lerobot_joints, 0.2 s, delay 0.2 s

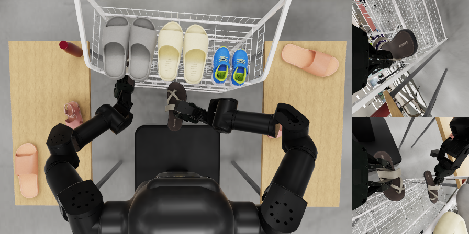R joints -48 -35 108 -98 -61 24 -12, 270 13 -116, 14 53 -84, 92 -39 -10, 24. L joints -26 40 -85 -73 -122 -4 -46, 453 292 -156, 73 19 -65, 16 89 44, 2. Camera 301 7 1109, -6 1 -100, 1 -100 -1
{"right_j1.pos": -47.7, "right_j2.pos": -35.0, "right_j3.pos": 107.8, "right_j4.pos": -98.5, "right_j5.pos": -60.6, "right_j6.pos": 24.2, "right_j7.pos": -12.1, "right_grip.pos": 25, "left_j1.pos": -26.4, "left_j2.pos": 40.0, "left_j3.pos": -85.1, "left_j4.pos": -72.8, "left_j5.pos": -121.8, "left_j6.pos": -4.4, "left_j7.pos": -45.9, "left_grip.pos": 2}

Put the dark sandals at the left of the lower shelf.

{"right_j1.pos": -42.5, "right_j2.pos": -28.5, "right_j3.pos": 101.8, "right_j4.pos": -93.8, "right_j5.pos": -69.6, "right_j6.pos": 26.2, "right_j7.pos": -24.6, "right_grip.pos": 0, "left_j1.pos": -29.1, "left_j2.pos": 31.8, "left_j3.pos": -84.2, "left_j4.pos": -57.3, "left_j5.pos": -121.0, "left_j6.pos": -5.5, "left_j7.pos": -38.3, "left_grip.pos": 0}
